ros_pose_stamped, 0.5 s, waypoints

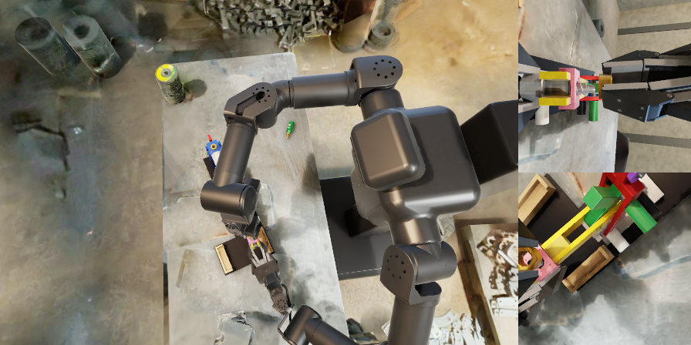R 378 78 176, -12 21 -97, -91 38 19, 22. L 364 110 93, 29 -94 -20, -96 -29 -1, 26. Camera 364 209 1220, -4 -31 -95, -99 12 0
right_pose: {position: {x: 0.3780, y: 0.0777, z: 0.1764}, orientation: {x: -0.546, y: 0.829, z: 0.120, w: 0.008}}
right_gripper: {position: 0.0219}
left_pose: {position: {x: 0.3643, y: 0.1097, z: 0.0929}, orientation: {x: 0.620, y: -0.462, z: 0.512, w: 0.374}}
left_gripper: {position: 0.0259}

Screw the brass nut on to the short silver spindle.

right_pose: {position: {x: 0.3729, y: 0.0813, z: 0.1788}, orientation: {x: -0.765, y: 0.635, z: 0.092, w: 0.056}}
right_gripper: {position: 0.0000}
left_pose: {position: {x: 0.3634, y: 0.1065, z: 0.0946}, orientation: {x: 0.614, y: -0.467, z: 0.513, w: 0.377}}
left_gripper: {position: 0.0000}
